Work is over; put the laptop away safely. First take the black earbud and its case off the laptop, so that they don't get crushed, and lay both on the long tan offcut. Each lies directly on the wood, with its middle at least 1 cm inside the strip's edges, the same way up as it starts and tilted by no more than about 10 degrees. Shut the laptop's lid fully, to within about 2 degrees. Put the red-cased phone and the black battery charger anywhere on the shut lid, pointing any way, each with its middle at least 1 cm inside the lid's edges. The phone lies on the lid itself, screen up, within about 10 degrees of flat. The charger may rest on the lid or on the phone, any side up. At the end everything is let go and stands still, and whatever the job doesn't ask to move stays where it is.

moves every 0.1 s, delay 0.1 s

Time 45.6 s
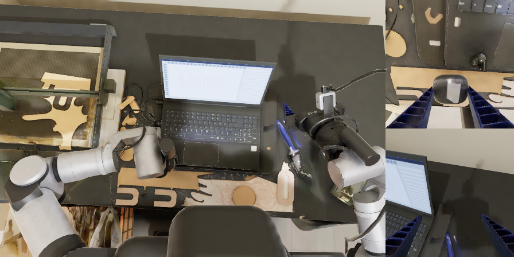C577 R579723326478556580597503525104e607697210 L468761277500600500600500503055e406683261

L497510491500495500490
L496512490500495500490
L496512489499495500490
L496512490499495500490
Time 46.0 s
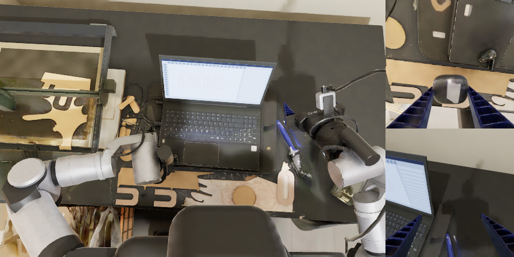C577 R579723326478556580597503525104e607697210 L466765274500600500599500511055e405684259

L497512491500495500490
L498513494
L499514496
L500515498
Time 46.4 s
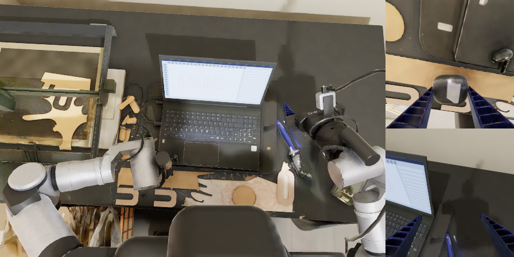C577 R579723326478556580597503525104e607697210 L466770272500600501599499516055e404686257

L500511498
L500507498
L500505498
L501503498499501500515
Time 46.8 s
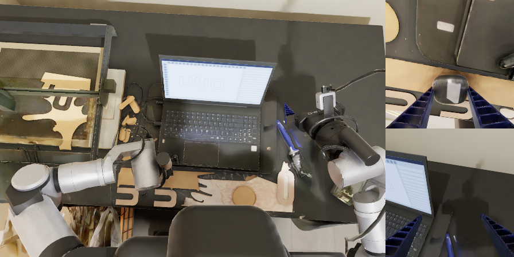C577 R579723326478556580597503525104e607697210 L465773272500600501599500516055e404687256

L501502499499501500515
L500501499500501500511
hold
hold
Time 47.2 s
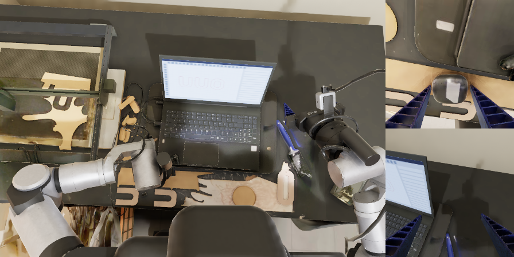C577 R579723326478556580597503525104e607697210 L466774272500600501599500515069e404687257

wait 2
L500488499
L500476499
L513472511500500500488
L525474519500500500488
